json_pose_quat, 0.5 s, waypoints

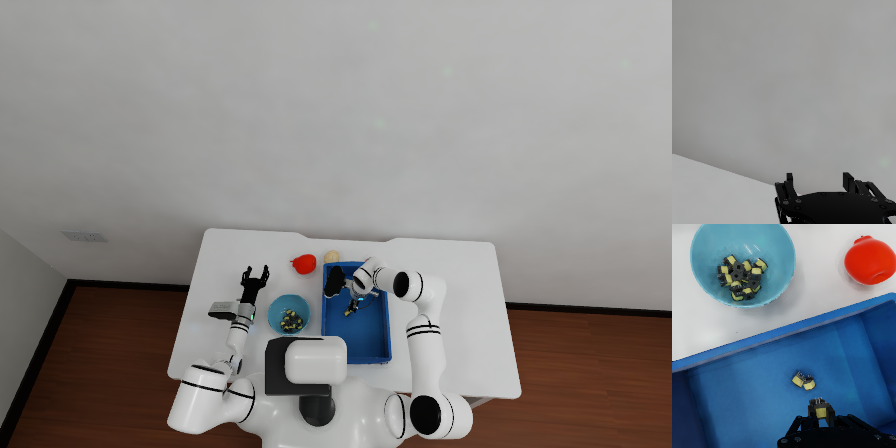R 392 -68 122, 12 7 -99, 97 -21 10, 14. L 473 277 153, 100 -7 -6, -4 -93 36, 62. Camera -112 -36 1417, 53 4 -84, 8 -100 1
{"right": {"position": [0.392, -0.068, 0.122], "rotation": [0.010, 0.776, 0.627, 0.069], "gripper": 0.014}, "left": {"position": [0.473, 0.277, 0.153], "rotation": [0.149, 0.720, 0.111, 0.669], "gripper": 0.062}}

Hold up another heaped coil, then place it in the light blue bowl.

{"right": {"position": [0.367, -0.021, 0.240], "rotation": [-0.005, 0.874, 0.483, 0.056], "gripper": 0.000}}
